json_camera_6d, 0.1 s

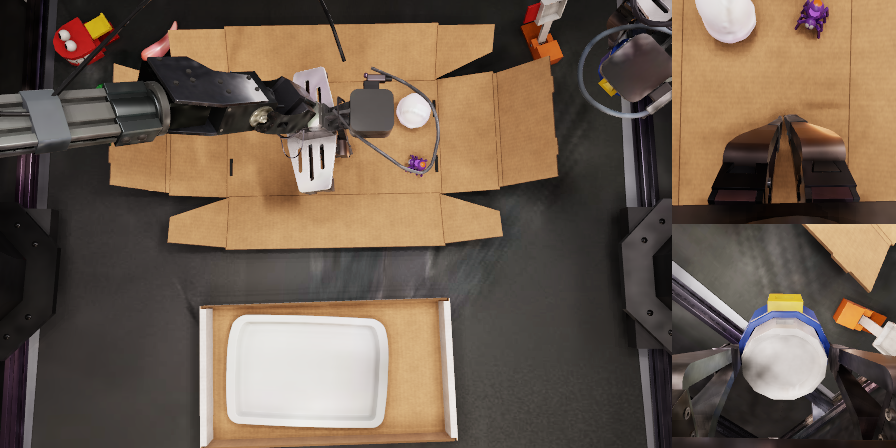R 346 -186 601, 2 13 99, -67 -73 11, 60. L 12 -105 718, 42 9 91, 4 99 -11, 0. Camera 717, 0 -12 -99
{"right": {"position": [0.346, -0.186, 0.601], "rotation": [-0.742, 0.666, -0.078, -0.671, -0.734, 0.110], "gripper": 0.060}, "left": {"position": [0.012, -0.105, 0.718], "rotation": [0.908, -0.086, -0.410, 0.042, 0.993, -0.113], "gripper": 0.000}}

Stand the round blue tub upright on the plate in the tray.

{"right": {"position": [0.315, -0.164, 0.581], "rotation": [-0.785, 0.615, -0.073, -0.619, -0.780, 0.092], "gripper": 0.019}, "left": {"position": [0.019, -0.085, 0.723], "rotation": [0.916, -0.063, -0.397, 0.018, 0.993, -0.116], "gripper": 0.000}}
